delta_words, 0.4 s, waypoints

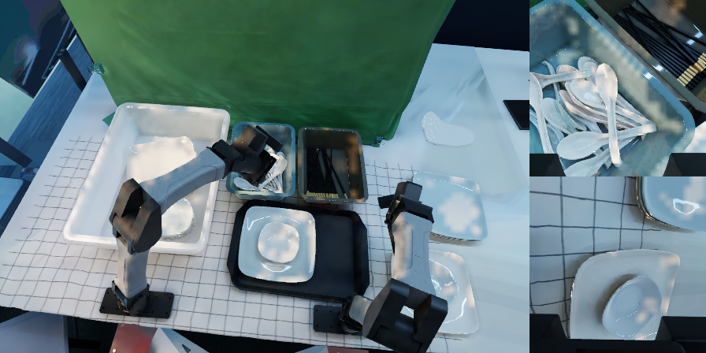R 429 831 240, 50 87 -2, 87 -50 0, 28. L 0 837 491, 43 81 39, 70 -3 -71, 30. Camera 966, 2 86 51, 100 -3 0

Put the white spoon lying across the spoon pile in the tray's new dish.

R down 1 tipaway 0 close 1 L left 6 away 10 tipaway 1 open 1
